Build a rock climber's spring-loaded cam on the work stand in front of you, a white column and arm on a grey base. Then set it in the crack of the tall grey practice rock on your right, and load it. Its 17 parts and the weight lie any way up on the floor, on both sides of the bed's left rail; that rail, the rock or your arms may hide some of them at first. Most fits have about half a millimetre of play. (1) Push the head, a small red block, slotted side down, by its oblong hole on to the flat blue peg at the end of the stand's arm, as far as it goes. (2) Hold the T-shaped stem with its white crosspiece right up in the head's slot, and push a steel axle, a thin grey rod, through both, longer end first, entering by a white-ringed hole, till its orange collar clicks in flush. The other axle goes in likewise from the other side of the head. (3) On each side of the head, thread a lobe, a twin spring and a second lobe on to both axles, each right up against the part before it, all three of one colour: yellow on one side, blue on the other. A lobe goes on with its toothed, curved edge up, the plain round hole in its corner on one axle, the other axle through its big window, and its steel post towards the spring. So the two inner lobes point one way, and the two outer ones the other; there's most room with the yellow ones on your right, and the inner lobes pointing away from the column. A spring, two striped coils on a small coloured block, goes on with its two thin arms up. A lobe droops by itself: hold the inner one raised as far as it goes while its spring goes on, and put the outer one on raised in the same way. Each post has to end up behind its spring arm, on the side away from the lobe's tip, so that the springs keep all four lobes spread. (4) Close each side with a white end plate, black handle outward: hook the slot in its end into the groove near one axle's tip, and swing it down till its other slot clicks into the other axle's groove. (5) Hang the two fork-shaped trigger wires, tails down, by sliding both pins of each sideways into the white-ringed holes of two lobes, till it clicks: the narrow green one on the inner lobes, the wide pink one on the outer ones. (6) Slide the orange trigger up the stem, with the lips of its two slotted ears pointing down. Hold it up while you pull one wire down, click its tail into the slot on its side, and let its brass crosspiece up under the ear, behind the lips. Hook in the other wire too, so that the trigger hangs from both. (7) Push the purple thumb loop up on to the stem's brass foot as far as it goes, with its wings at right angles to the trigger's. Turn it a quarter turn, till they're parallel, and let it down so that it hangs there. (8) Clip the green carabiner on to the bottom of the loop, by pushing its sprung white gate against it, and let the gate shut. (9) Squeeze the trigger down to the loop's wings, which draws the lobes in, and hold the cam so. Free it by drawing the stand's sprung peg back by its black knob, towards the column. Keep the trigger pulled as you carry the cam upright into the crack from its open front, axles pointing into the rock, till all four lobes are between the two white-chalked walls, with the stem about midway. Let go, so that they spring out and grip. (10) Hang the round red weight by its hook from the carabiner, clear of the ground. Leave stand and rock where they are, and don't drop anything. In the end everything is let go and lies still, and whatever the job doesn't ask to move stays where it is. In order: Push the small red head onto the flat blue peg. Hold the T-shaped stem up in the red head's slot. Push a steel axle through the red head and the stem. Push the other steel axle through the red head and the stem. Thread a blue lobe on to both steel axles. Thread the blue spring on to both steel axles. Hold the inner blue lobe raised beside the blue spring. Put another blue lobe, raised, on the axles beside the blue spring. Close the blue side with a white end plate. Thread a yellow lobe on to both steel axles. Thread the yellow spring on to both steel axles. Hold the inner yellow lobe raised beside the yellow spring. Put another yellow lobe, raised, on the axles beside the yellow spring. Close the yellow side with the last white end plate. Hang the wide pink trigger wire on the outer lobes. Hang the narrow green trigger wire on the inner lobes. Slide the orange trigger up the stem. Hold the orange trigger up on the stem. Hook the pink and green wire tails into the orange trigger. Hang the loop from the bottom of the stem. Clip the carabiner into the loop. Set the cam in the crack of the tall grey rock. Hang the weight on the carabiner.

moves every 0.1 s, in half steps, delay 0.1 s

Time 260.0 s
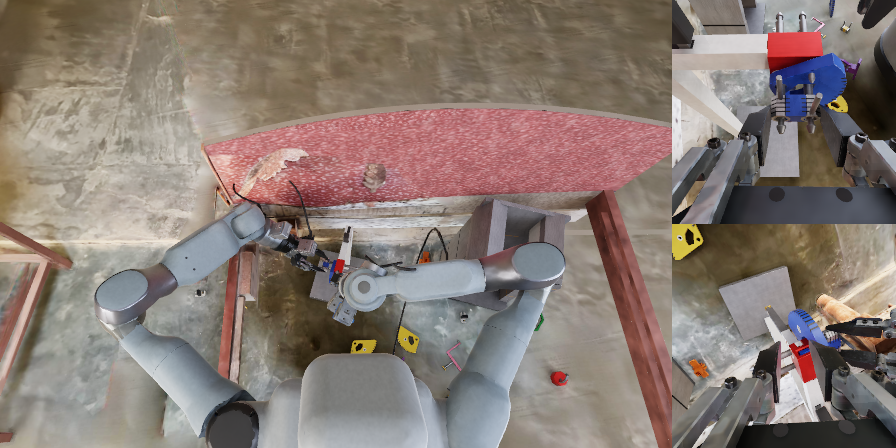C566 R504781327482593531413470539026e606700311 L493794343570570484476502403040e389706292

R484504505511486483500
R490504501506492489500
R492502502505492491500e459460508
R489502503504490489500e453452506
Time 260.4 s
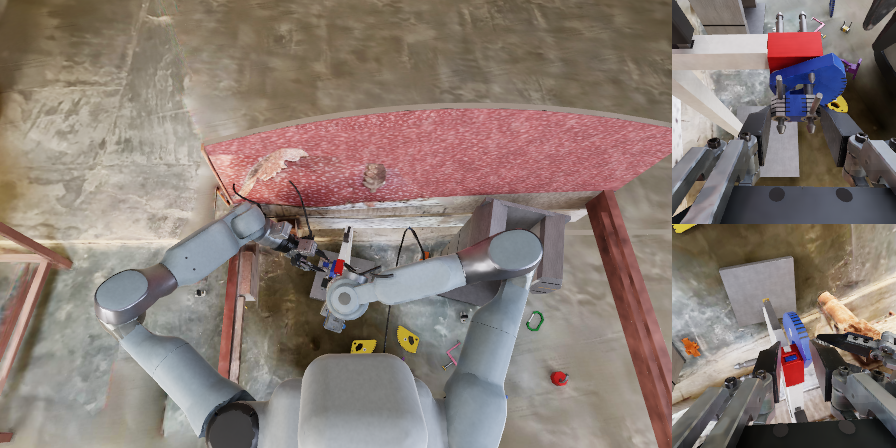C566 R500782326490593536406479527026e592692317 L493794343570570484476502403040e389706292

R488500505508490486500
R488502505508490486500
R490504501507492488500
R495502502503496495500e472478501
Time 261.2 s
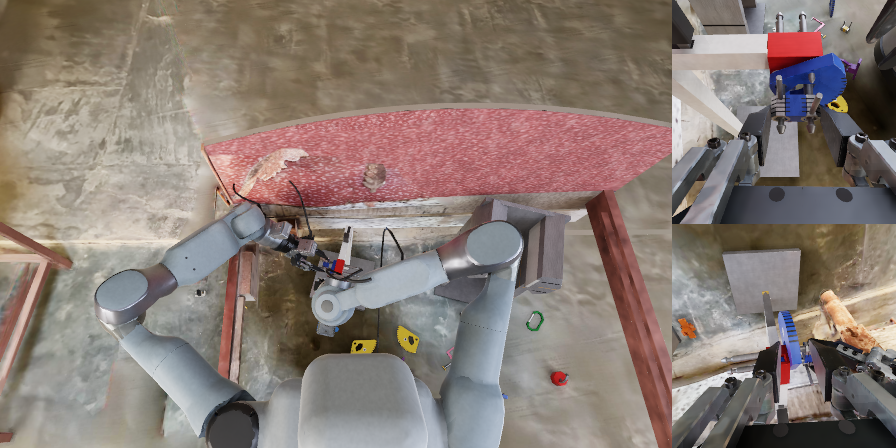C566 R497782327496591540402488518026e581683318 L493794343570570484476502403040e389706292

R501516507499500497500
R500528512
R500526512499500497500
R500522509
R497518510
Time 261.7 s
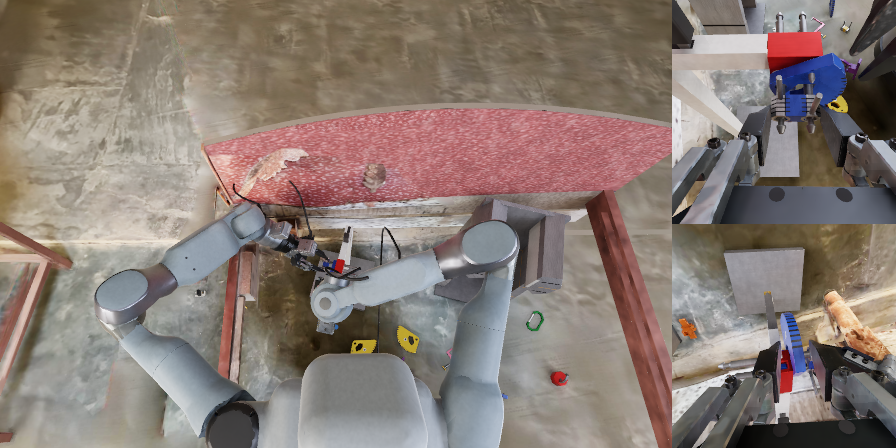C566 R497786329498592540402489519026e580685319 L493794343570570484476502403040e389706292

R499518506
R500512504
R500512504
R499514506
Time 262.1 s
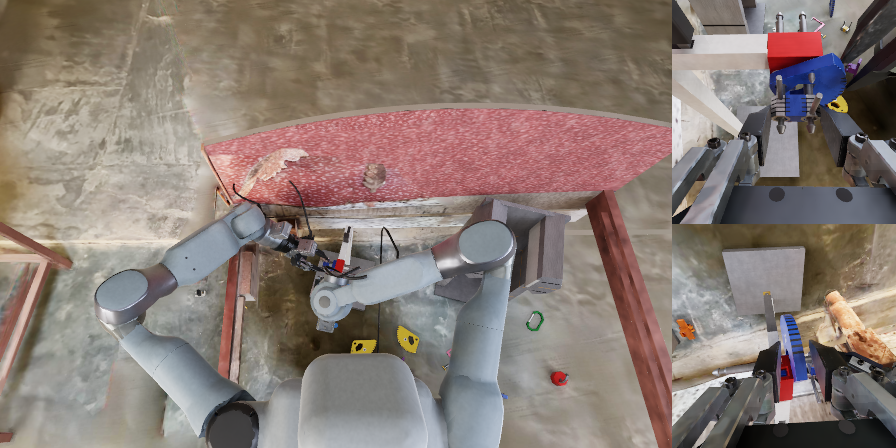C566 R497789330498592540402489519026e579686319 L493794343570570484476502403040e389706292

R499516506
R497514505
R498508504
hold
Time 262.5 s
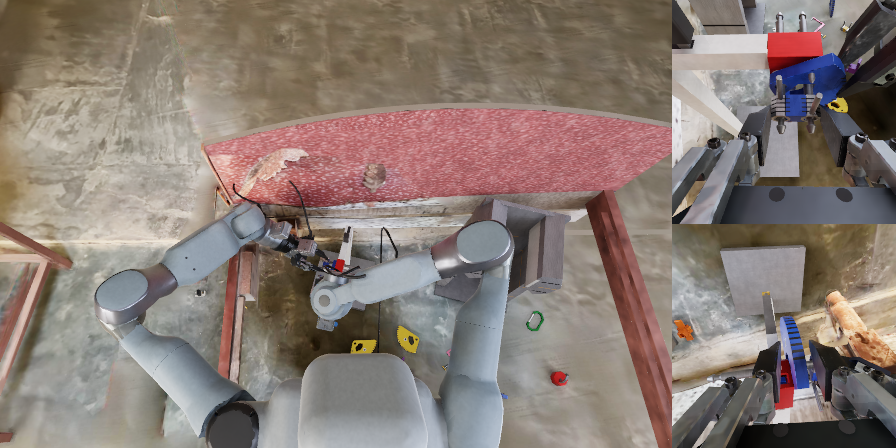C566 R497791331498592540402490519026e579687320 L493794343570570484476502403040e389706292

hold
hold
R498500499500498500495
R496500498500496500495
R498500499500498500490
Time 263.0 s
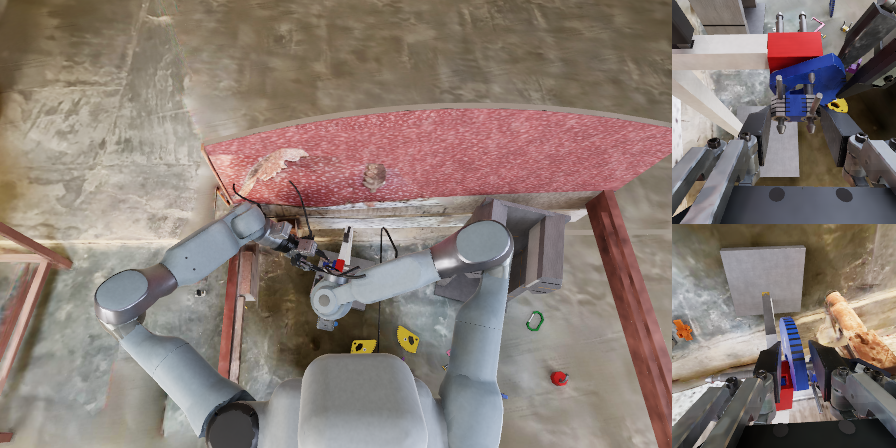C566 R497792331497592540402490518024e579688320 L493794343570570484476502403040e389706292

R501500498500500500490
R501500498500500500490
R501500498500500500492
R500500500500500500494
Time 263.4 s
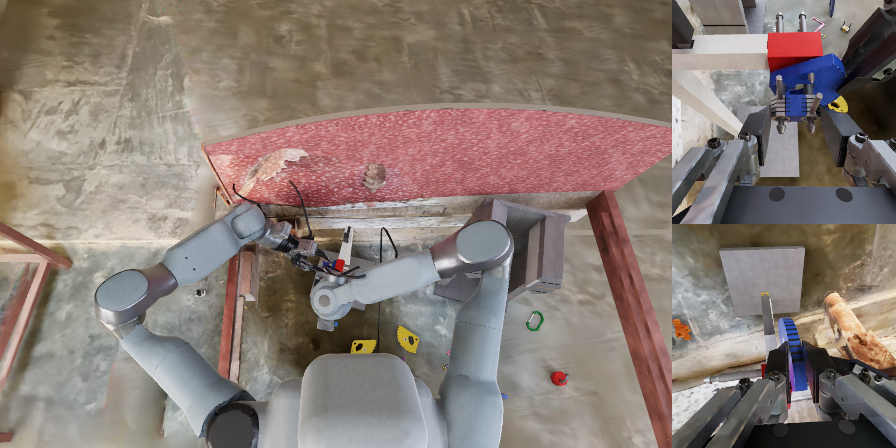C566 R496792331497592540402490517013e579688320 L493794343570570484476502403040e389706292

R500500500500500500495
R500500500500500500495
R501500498500500500495
R500494500500500500505
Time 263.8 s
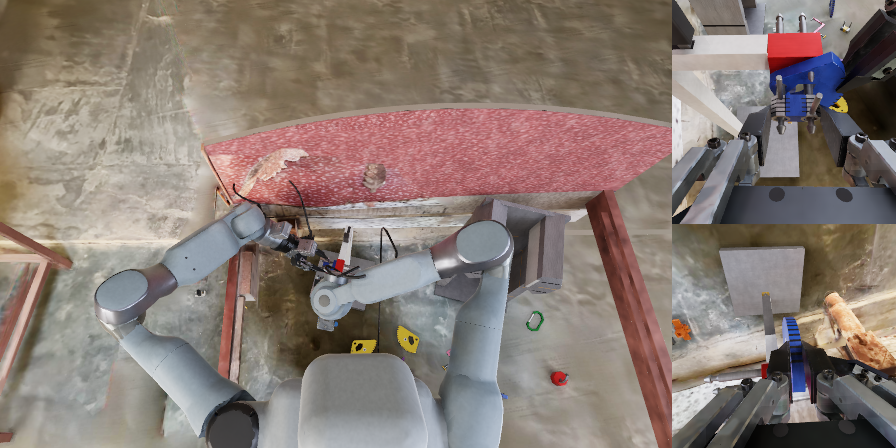C566 R496792331497592540402489517011e579688320 L493793343570570484476502403040e389706292

R500488500
R500486500
R500482500
R499482502
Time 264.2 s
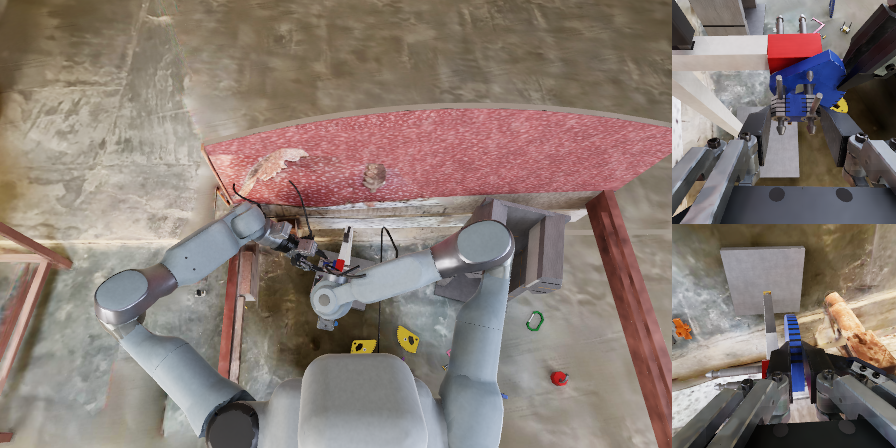C566 R496790331497592540402490517011e579687319 L493793343570569484476502403040e389706292

R499484502
R500484504
R500480504
R500482504
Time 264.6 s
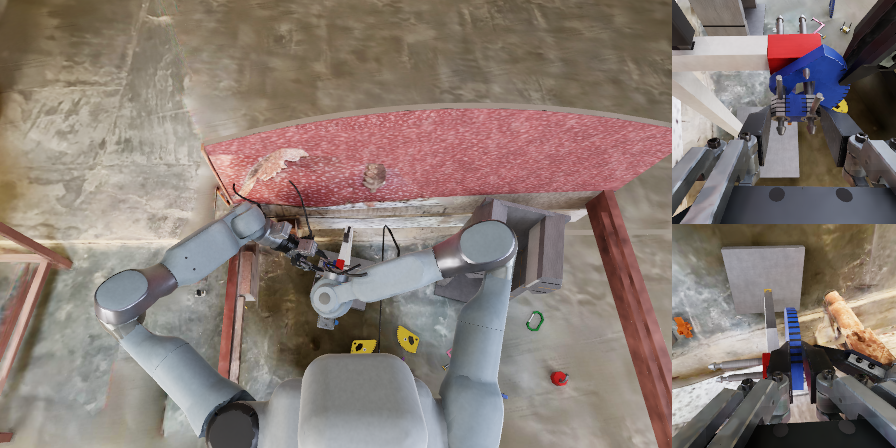C566 R497788331497592539402490517011e580686319 L493793343570569484476502403040e389706292

R499482506
R499482506
R499482506
R498482508e501480494
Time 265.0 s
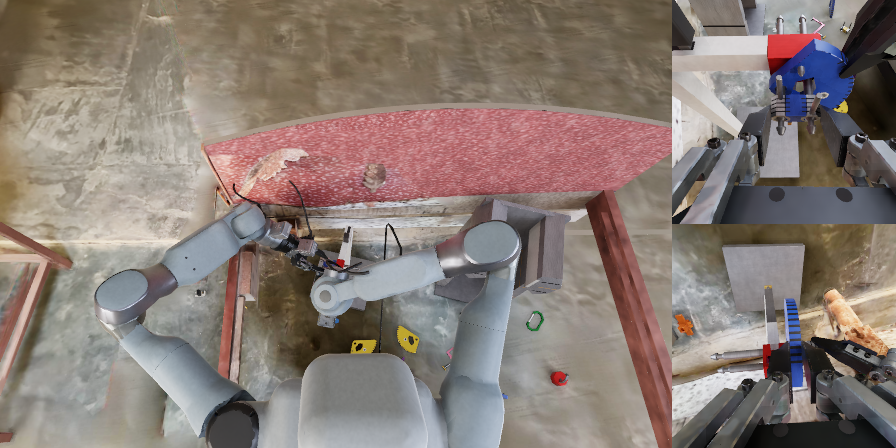C566 R497786332498592539402490517011e581684318 L493793343570569484476502403040e389706292

R499482511e499478493
R499484511
R499484511
R500484513
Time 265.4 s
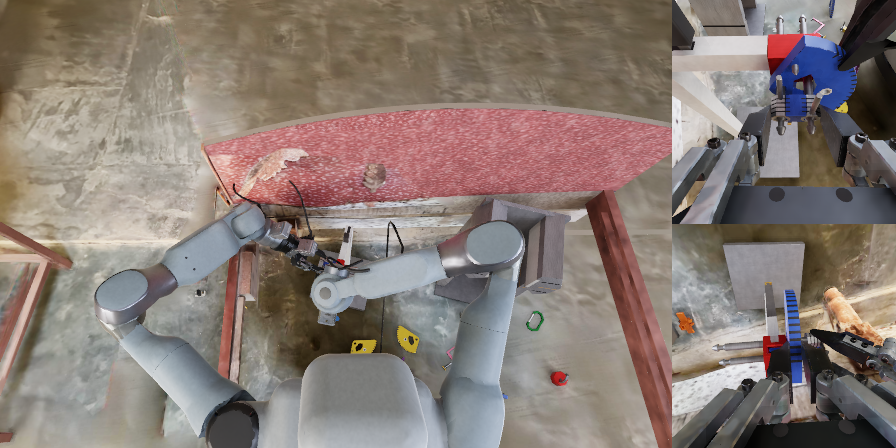C566 R497784333498592539402490517011e581682317 L493793343570569484476502403040e389706292

R500484513
R499484515
R499482518
R499482518e501480494
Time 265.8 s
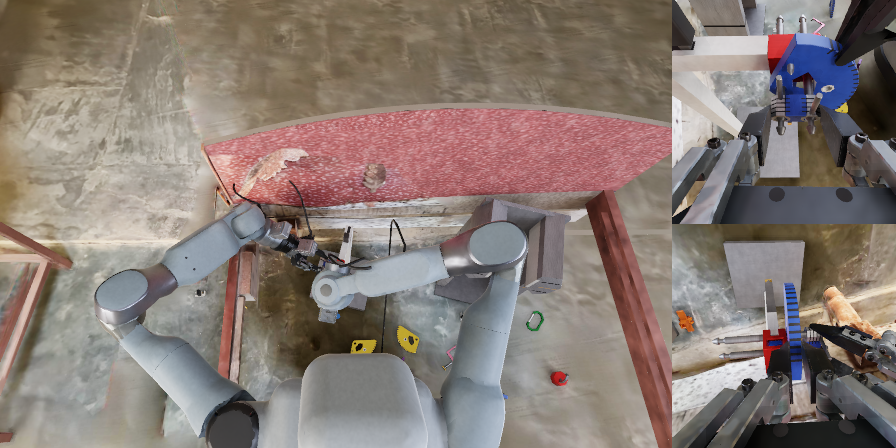C566 R498782334498592539402491516011e582681317 L493793343570569484476502403040e389706292

R498484520e499480493
R500484521
R499486518
R500488521
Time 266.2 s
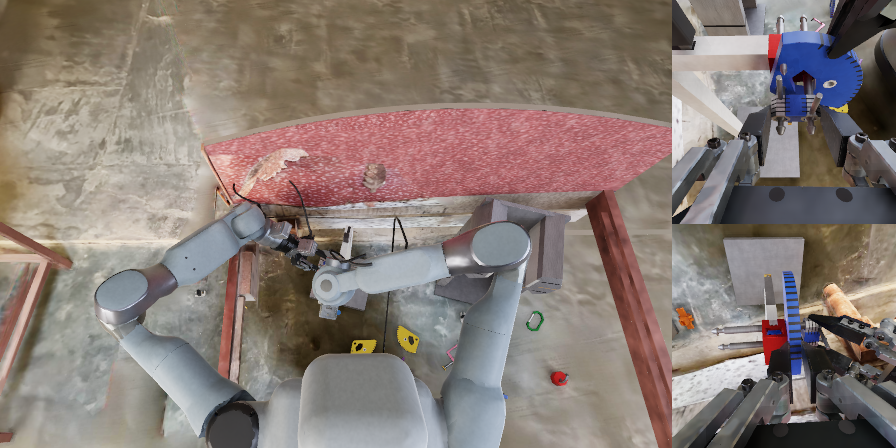C566 R498781335498592539402491517011e583678316 L493793343570570484476502403040e389706292

R501488523
R501488523
R501488523
R501488523
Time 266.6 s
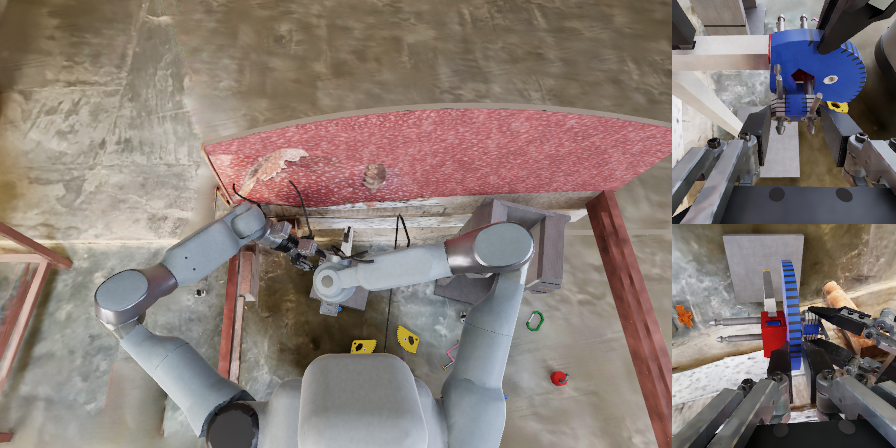C566 R498779337497592539402491516011e584678315 L493793343570570484476502403040e389706292

R502488522
R501490519e500488496
R500494512e497488496
R500494509
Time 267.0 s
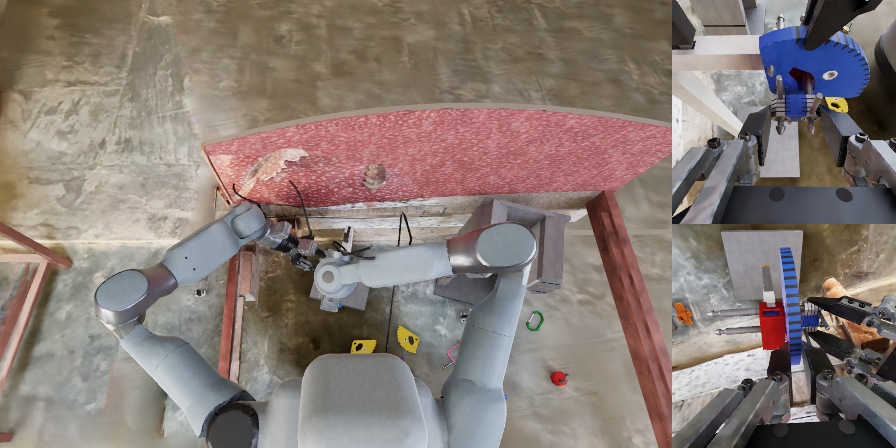C566 R499779339497592539402490517011e585677315 L493793343570570484476502403040e389706292

R500496509
R498496508
R498496508
R500496509
R501496507
R499496506 L505498498
R498496508 L511498497
R498496508 L515498497
R501496507 L516500495
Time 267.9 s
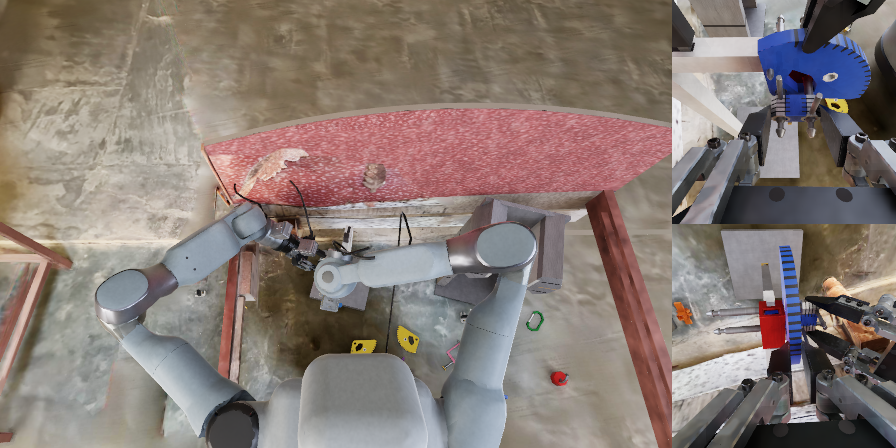C566 R499779340497592539402490517011e584676315 L494793343570570484476502403040e390706293

R501496507 L511500497
R499496506 L505500498
R498496508 L504500500
R498496508 L504498500
R499496506 L503498499
R499496506
R499496506
R499496506
R499496506
R499496506
R499496506
R499496506502500501526
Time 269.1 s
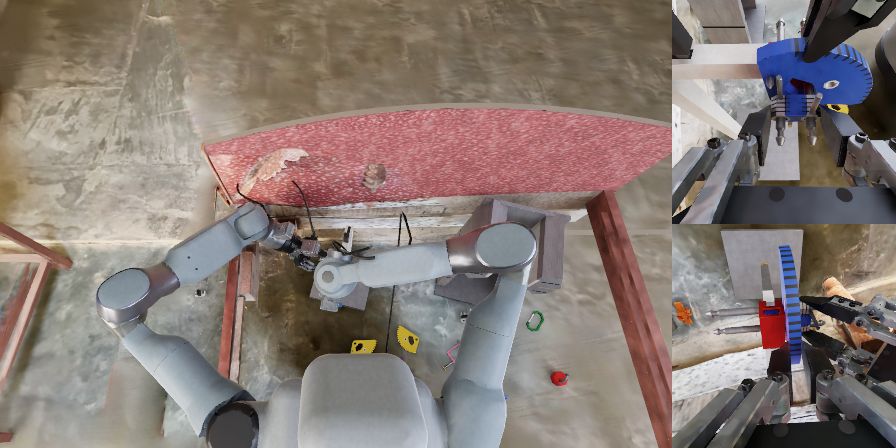C566 R499779340497592539402490517011e584676315 L495793342570570484476502403040e390706293

R498496504502500501526
R500498500500502500520
R501500498498500499506
hold
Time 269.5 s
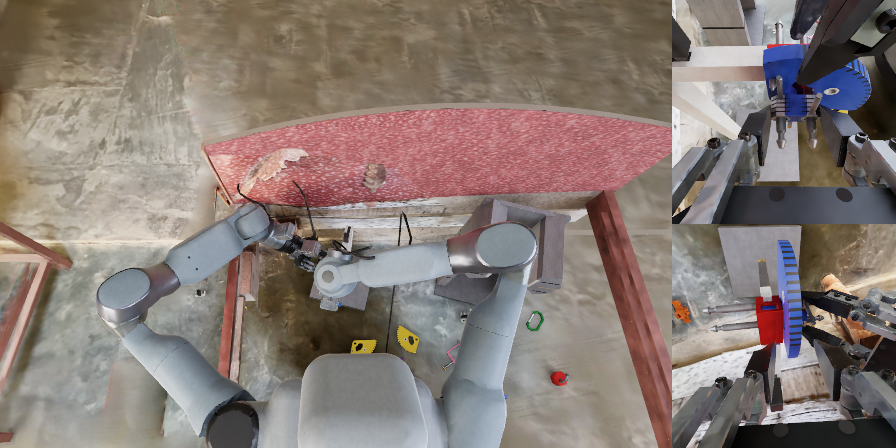C566 R499778341497592540402489517035e584676315 L496793342570570484475502403040e390706293

hold
hold
L504500500
L510500499
L510500499
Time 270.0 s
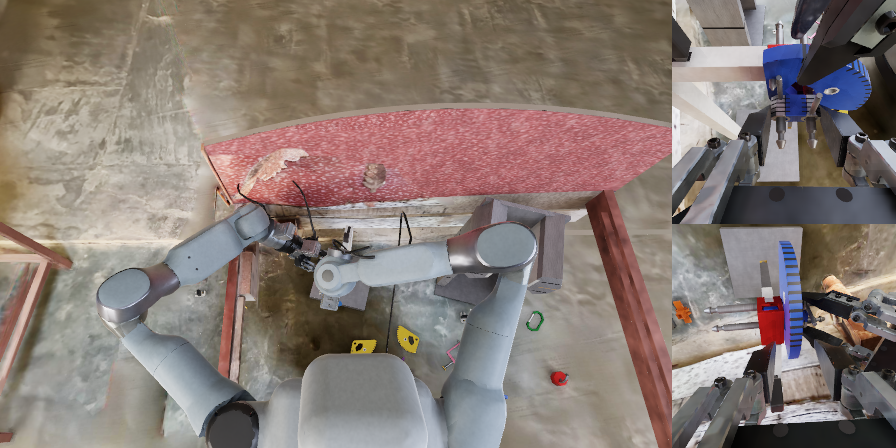C566 R499778340497592539402490517036e584676315 L496793342570570484476502403040e390706293

L505500498
L505500498
L505500498
L505500498
L505500498
L505500498
L505500498
L504498497500500500526
L504498497500500500526
L503498499500500500523
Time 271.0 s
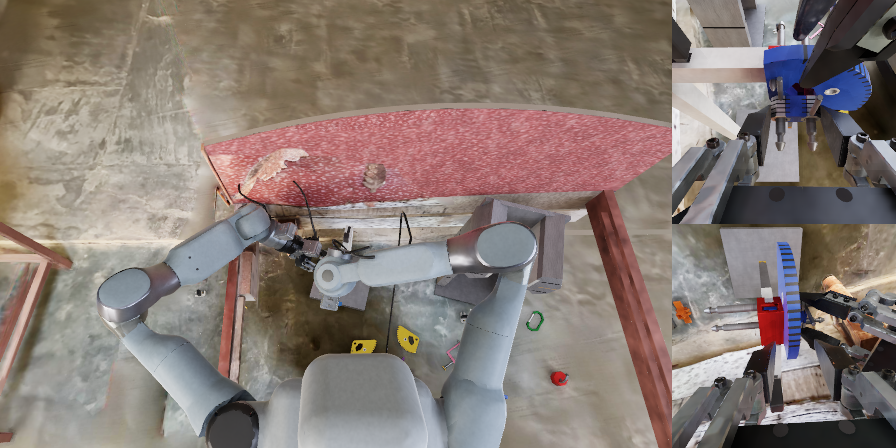C566 R499778340497592539402490517036e584676315 L496793342570570484476501403048e390706293

L499500502500500500508
hold
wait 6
R500486491 L491490504
R501472485 L480480507
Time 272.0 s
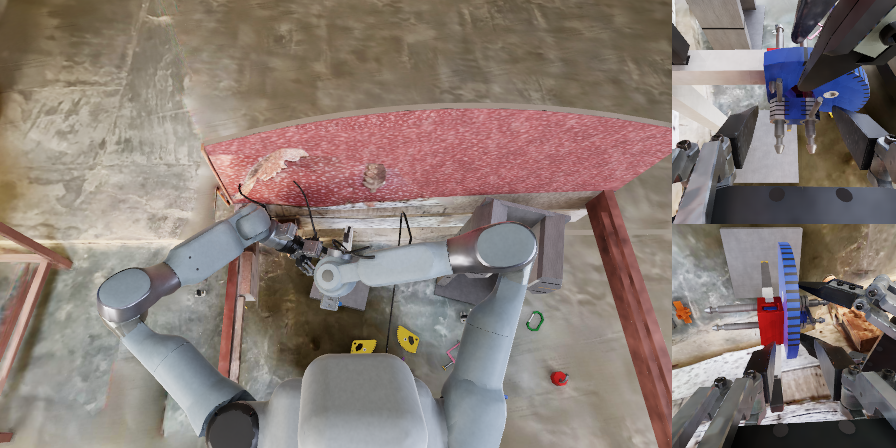C566 R499778340497592539402490517036e585676314 L496793341570570483475501403063e390706293

R513470480501496503500 L473472512
R527478476501492503500 L473472512
R548494471500484504500 L475476512
R558504468499478506500 L476478510500498500500
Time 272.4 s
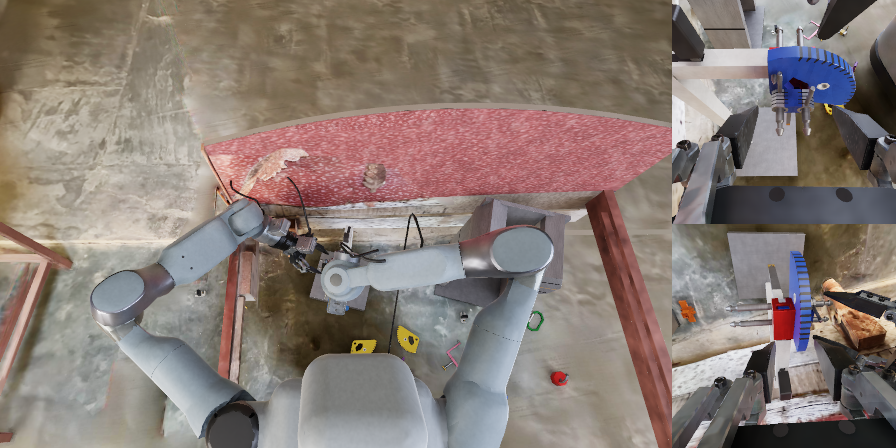C566 R503773336494592539401489513036e591674311 L492789343570570483475501403063e389704291

R561512472498482504500 L480482507
R557516470498480504500 L480480507497494501500
R562520470498478504500 L476478507493490501500
R571526466498480504500 L471478507493490501500
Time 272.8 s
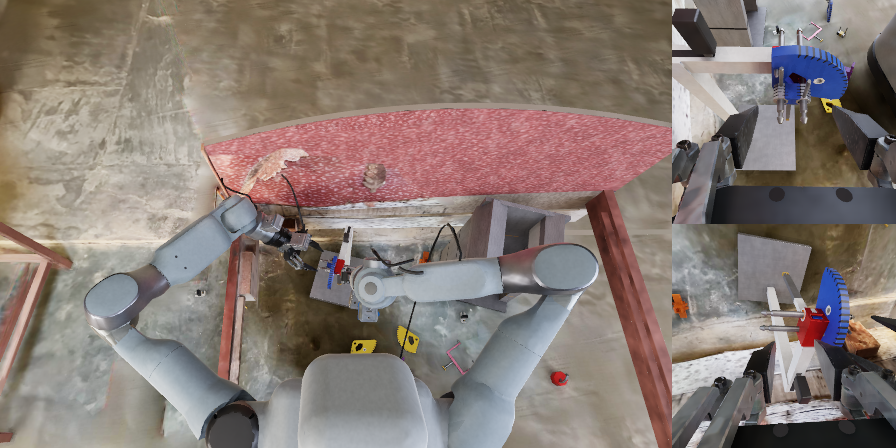C566 R514774331485592537401485497036e609676302 L488785344570569483478499403063e387703289

R545518476499488502500 L480486507496492500500
R544522474499488502500 L478484506493490501500
R551526473501482503500 L470478504488486500500
R567536464499482502500 L462472507487482500500
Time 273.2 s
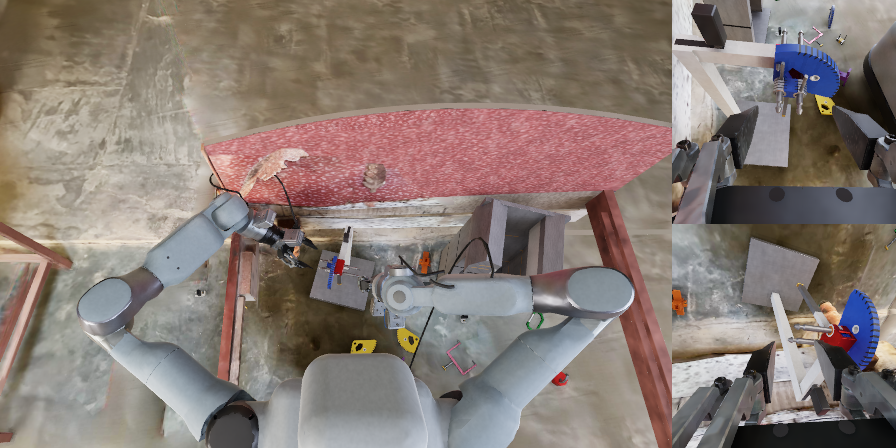C566 R524778327479591536402483485036e624680291 L484781344571568484484494402063e385702287

R541524475499488502500e554540443 L474482506491488500500
R538526473499490502500e549546443 L475484504491488500500
R546534470502484501500 L470478504487484500500
R556544460500484500500 L460474506486482501500
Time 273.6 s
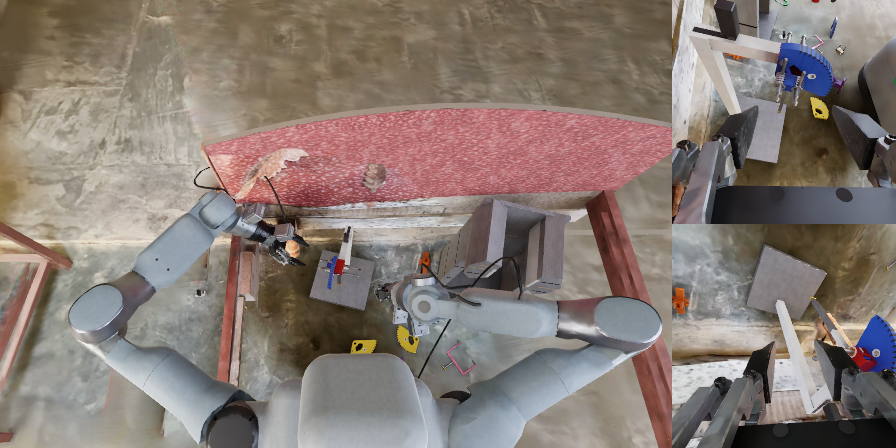C566 R534783322475590535405483474036e636689277 L478776345573567485493486401063e383701283

R537532470497490501500 L475484504490488501500
R534532471497492501500 L475484504490488501500
R543540471501488498500 L469480503486484501500
R552550460501486498500 L459474508486480501500
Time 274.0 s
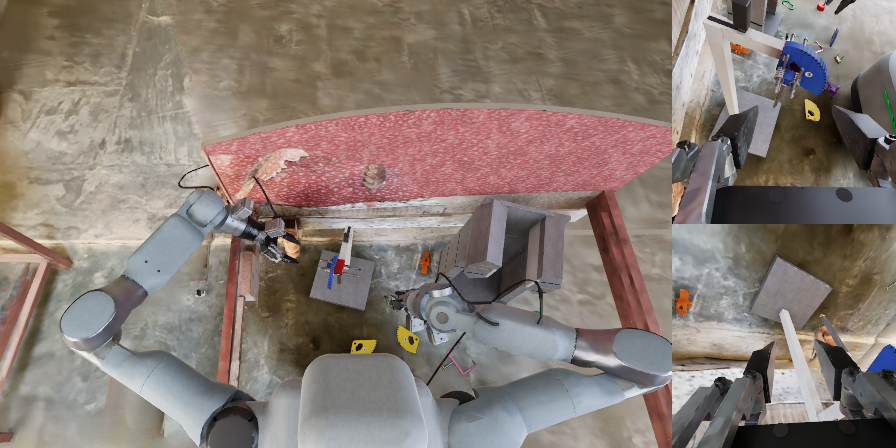C566 R543789318472590533408484465036e644697261 L473772345574566486503477403063e381700280

R531534469498492499500 L473484504491488500500
R530536471497494501500 L474484502491488500500
R537542470501488498500 L470480502487484500500e493482483
R549556461499488497500 L460472506484482500500e493478480
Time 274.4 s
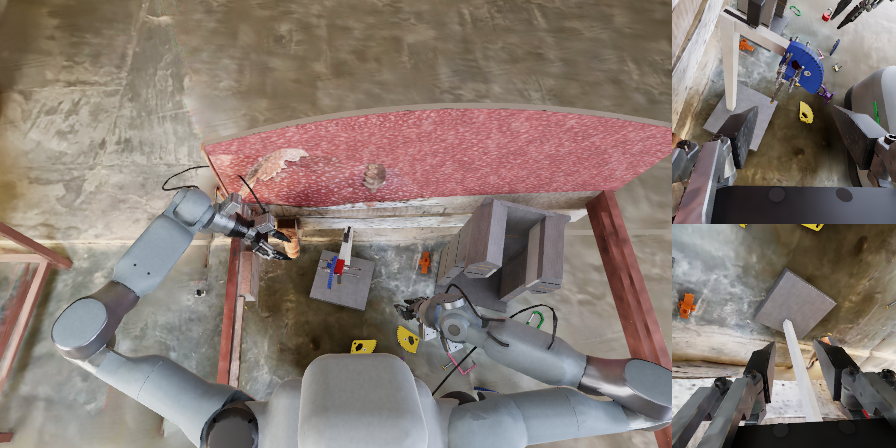C566 R551796313470590532411486457036e648704246 L467768346575565489512469406063e379699276

R531538472498492499500 L470484504490488501500
R531538472498494499500 L486494504497494501500
R539544471501490498500 L497502501
R547556460497490496500
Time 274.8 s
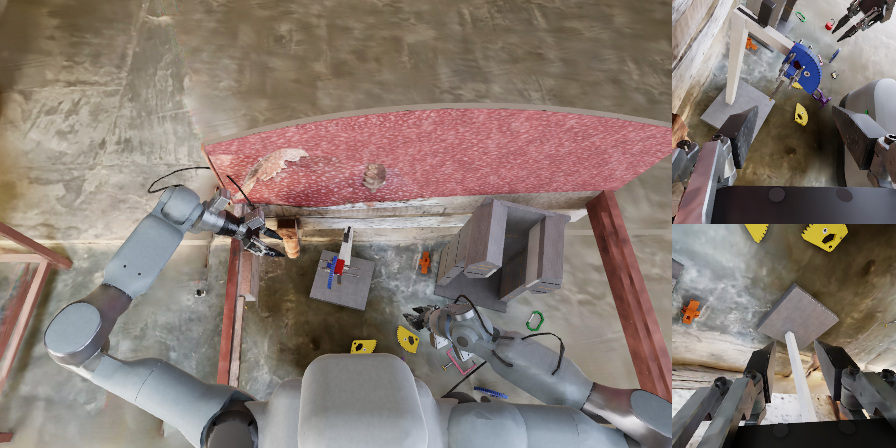C566 R558804308469590531415488449036e648710232 L463765347576564490519464409063e378697274

R531538472497494496500e496496466
R530538471497494496500e497486476 Le504484502
R539544471500490496500 Le505482503
R549554461497490496500 L496504498
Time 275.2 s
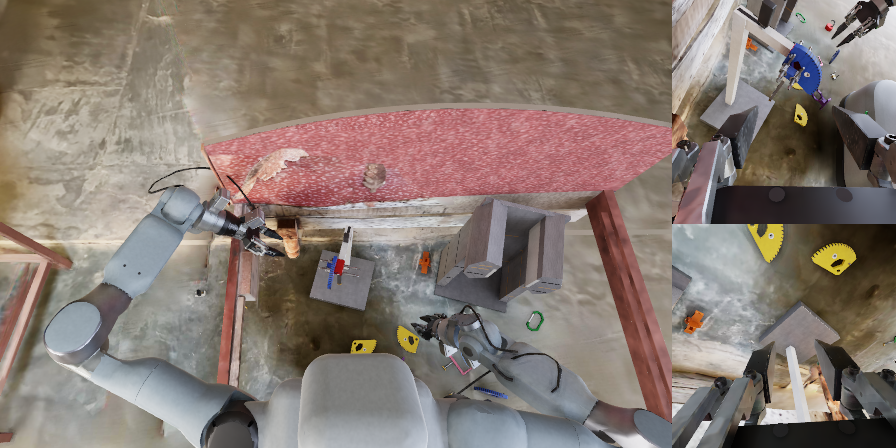C566 R565812302470591530418491444036e647711223 L463765347576564490519463409063e378696274

R533536473498494499500
R534536471497494496500e499478490
R541542467498488495500e500474496
R549552461497488494500
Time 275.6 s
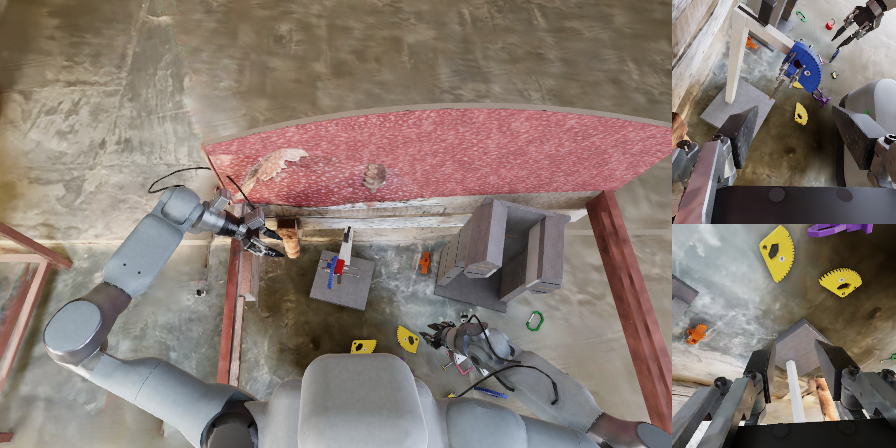C566 R571819298470591528421492439036e646709217 L463765347576564490519463409063e378695274

R535536473497494496500 Le504486502
R536534472497492496500 Le505484503
R541540466497488496500
R554550459496490495500
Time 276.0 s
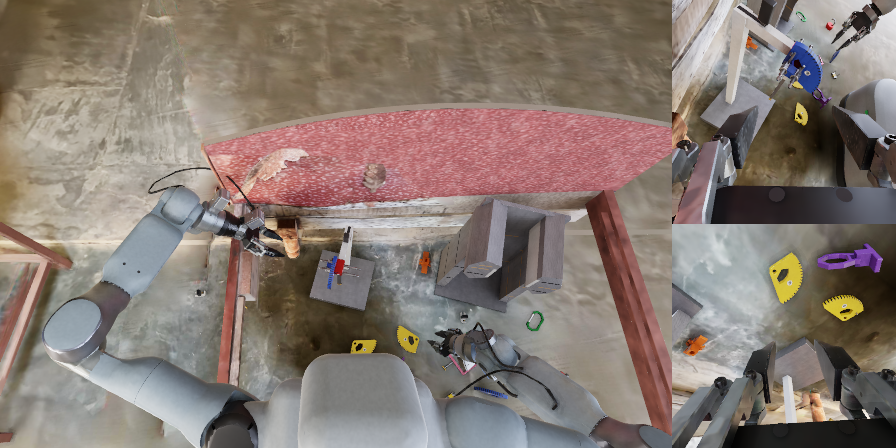C566 R580827292471592525427495432036e646706216 L463765346576564490519464409063e379693274

R537534470497494496500e501482507
R538534468497492496500e501482510
R541538466497488496500
R557546458497488494500
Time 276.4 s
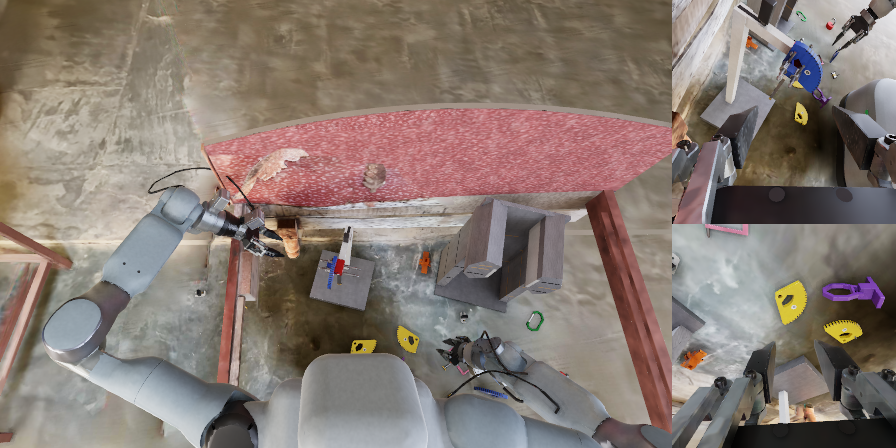C566 R586833287471593523431496428036e646703216 L463765346576564490519464409063e379693274

R537532470497492496500
R536532467496492498500 Le505486503
R544536465497488496500 Le505484503
R559544455497486494500
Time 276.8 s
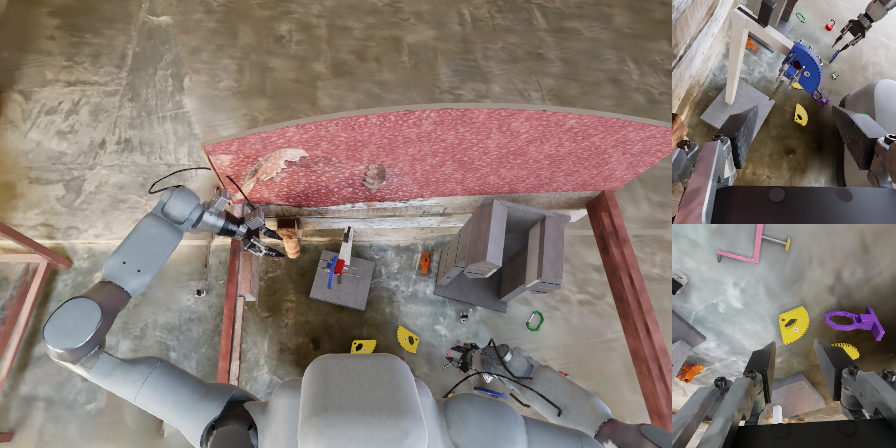C566 R596840281472594520437498422036e646702217 L463765346576564490519464409063e379692274

R536530467497492496500
R537530465496492498500e503492520
R542534464497488496500e504492525
R561542456497486494500
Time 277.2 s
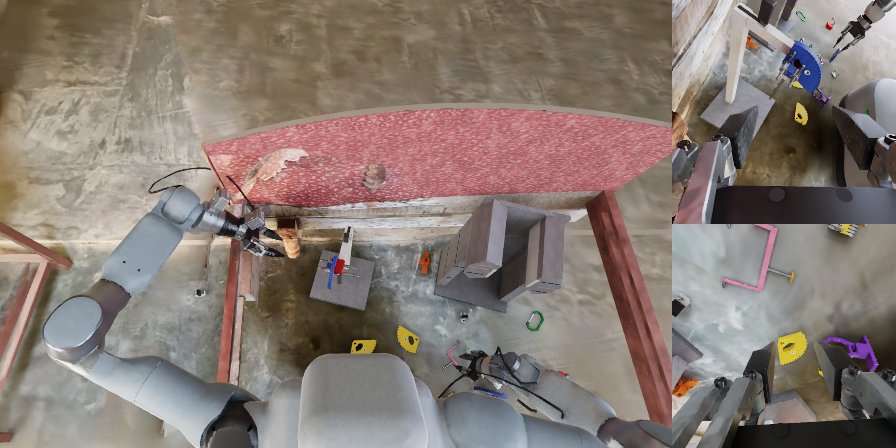C566 R604847275473595517443498418036e647701219 L463765346576564490519464409063e379691275

R540528469497490496500
R541528467497492496500
R545532463497488496500
R560540453496486495500
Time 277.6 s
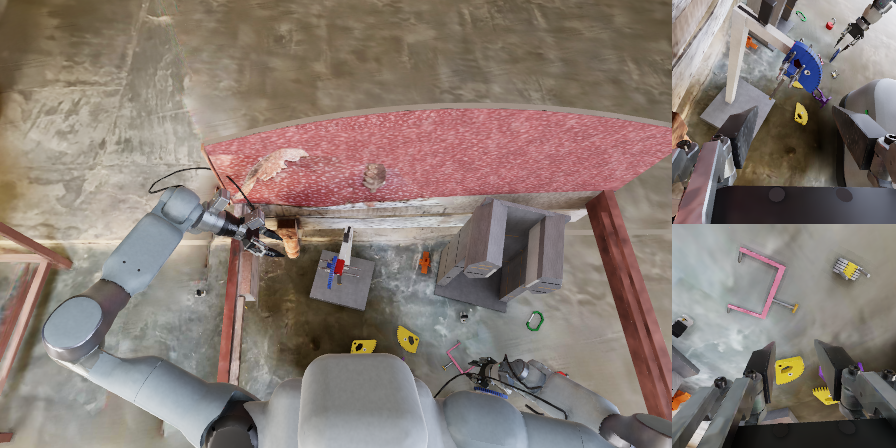C566 R613852270474595515449500414036e647701222 L463765346576564490519464409063e380690275

R541528467496492498500 Le505488503
R541528466497492496500e503502529 Le505488503
R546532461499488497500e504506534
R554536454497486496500
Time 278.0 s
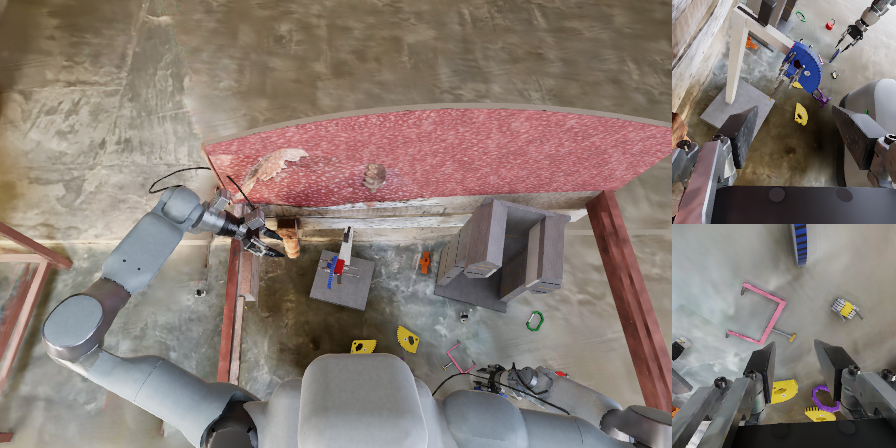C566 R621858264475596512456500410036e648702226 L463765346576564490519464409063e380689275

R543526467497490496500
R534522471497492496500
R530520473499492497500
R529518472496494498500
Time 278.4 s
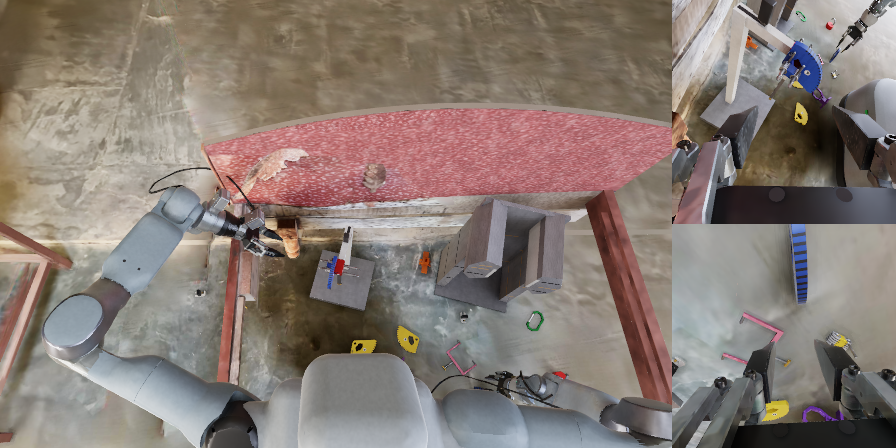C566 R628863260476596511462501408036e648704230 L463765346576564490519464409063e380689275

R525516475496494498500
R517514482
R514510483498496499500
R511508483
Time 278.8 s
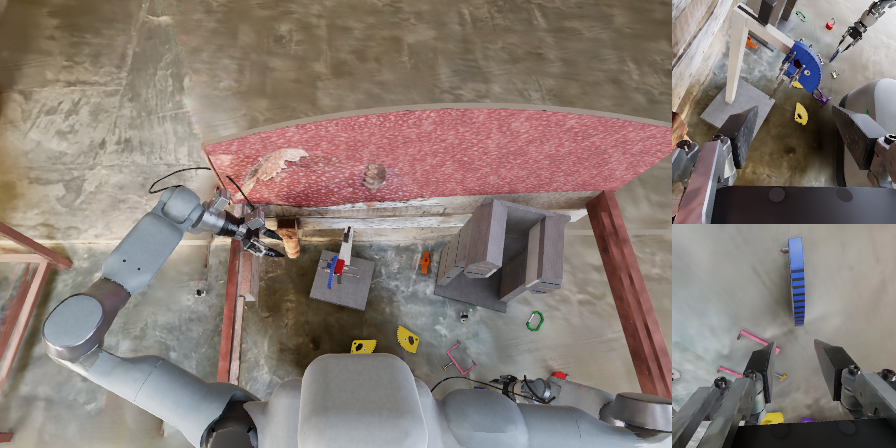C566 R633866256477597509465500406036e649706233 L463765346576564490519464409063e380689275

R512508486500496500500
R510510485
R511510483498496499500 Le505488503
R508506486 Le505488503
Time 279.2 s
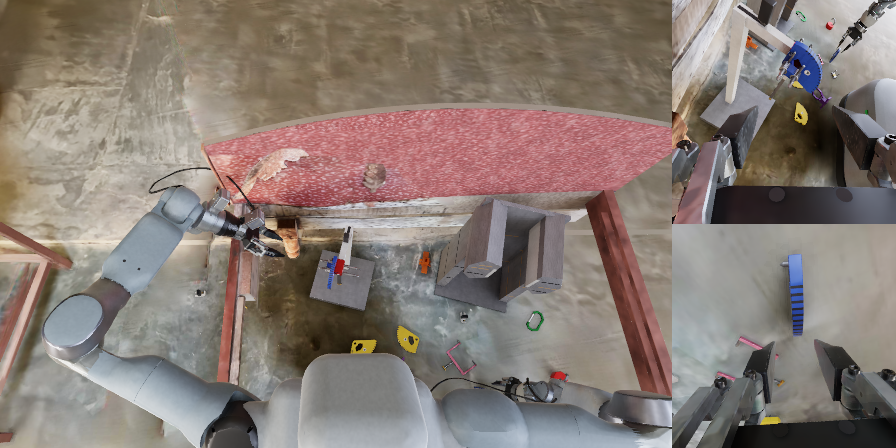C566 R635867255477597509467501406036e649707235 L463765346576564490519464409063e380689275

R505502491
R502502492
R499502493
R498502492
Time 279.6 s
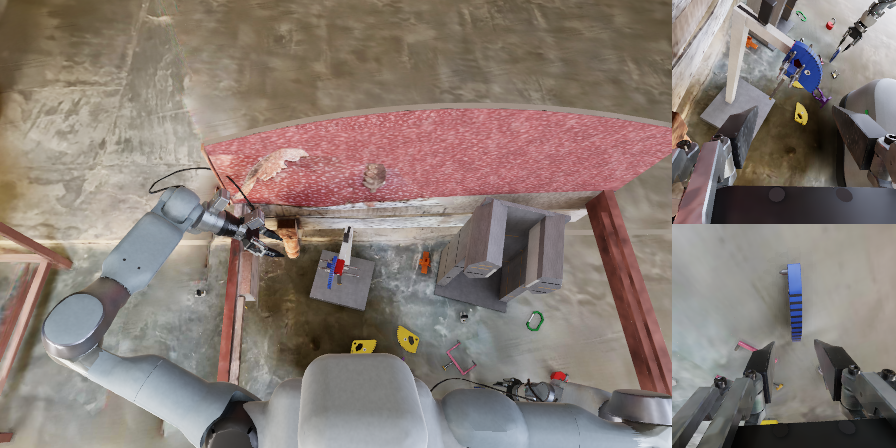C566 R636868254477597509468501405036e649707235 L463765346576564490519464409063e381688275

R499500493
R499500493
R499500493
R498500492
R498500492
R498500495
R498500495
R498500495
R500500496
R500500496
R500500496
R500500496
R500500496
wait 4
R495524502
R491544504
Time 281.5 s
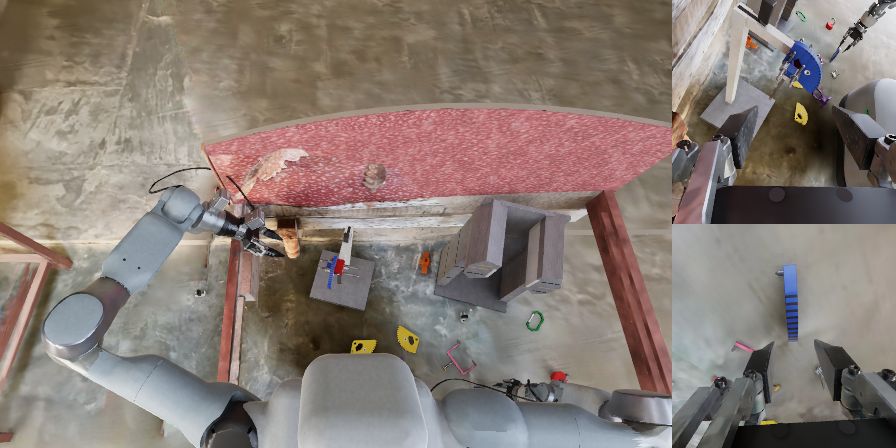C566 R636868253477597508468500405036e649707235 L463765346576564490519464409063e381687275

R488548505
R497530501
R498524499499498497500
R497524501
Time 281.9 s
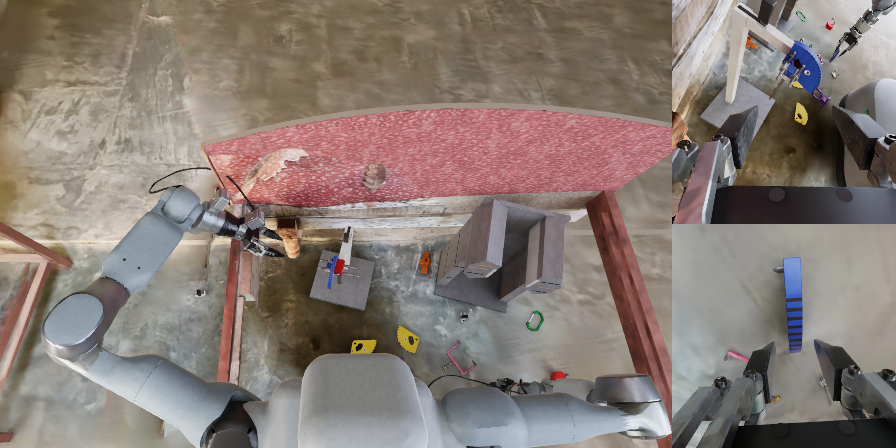C566 R634876254477597508468500405036e648714244 L463765346576564490519464409063e381687275

R494524503
R497518501
R499514502
R498514504
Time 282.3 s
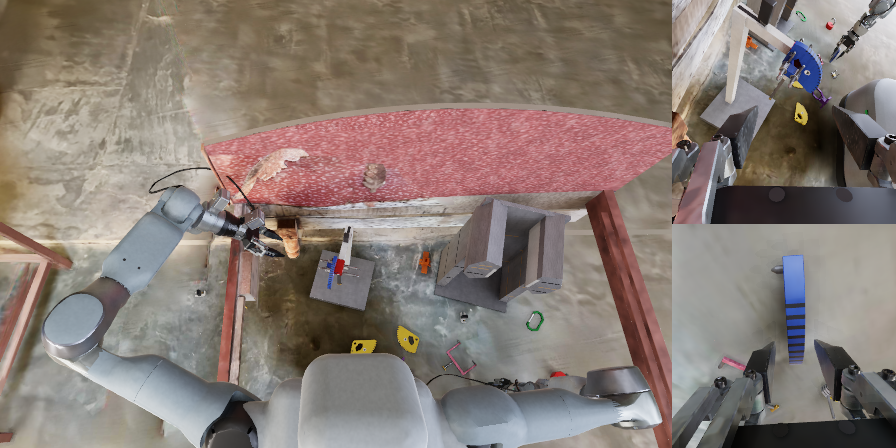C566 R633880254477597508469500405036e647718248 L463765346576564490519464409063e381687275

R498516504
R496516503
R497512501
R499506502
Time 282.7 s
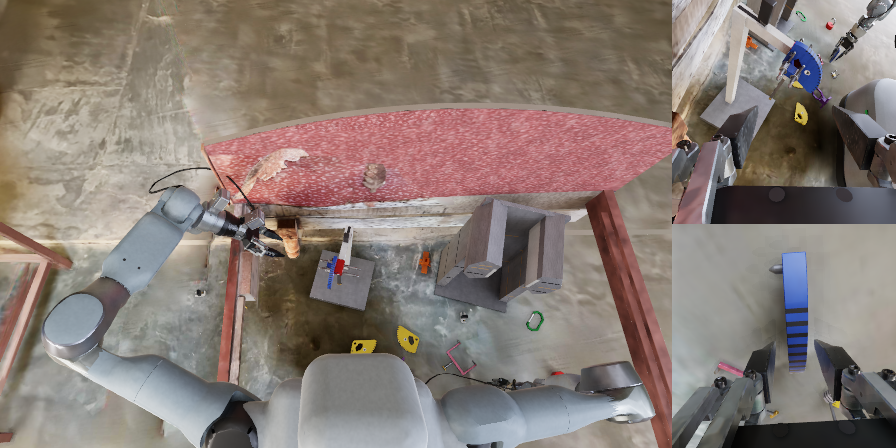C566 R633882255477597508469500405036e647720250 L463765346576564490519464409063e381687275

hold
hold
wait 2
R499500502502500501464
R499500502502500501464
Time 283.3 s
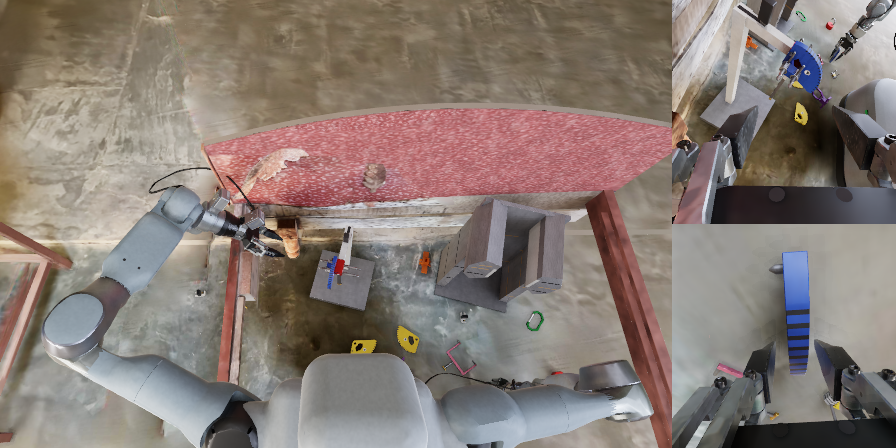C566 R633883255477597508469501405031e646721250 L463765346576564490519464409063e381687275

R501500498500500500475
R500500500500500500491
R500500500500500500491
R502500501500500500491
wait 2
